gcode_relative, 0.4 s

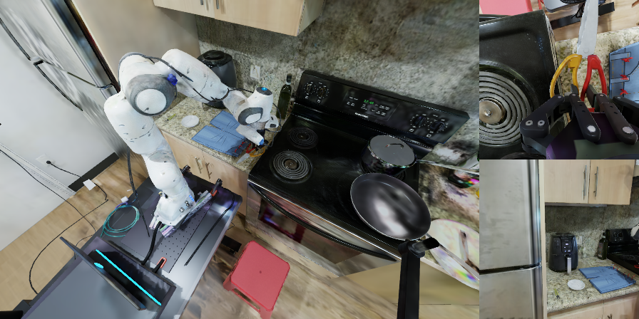R 378 -263 105, -5 3 -100, 29 96 1, 22. Camera -260 -488 881, 54 27 -80, 44 -90 -1

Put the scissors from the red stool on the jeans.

G91 G1 X19.9 Y88.9 Z-2.7 A0.0 B-0.6 C32.8 S0.0
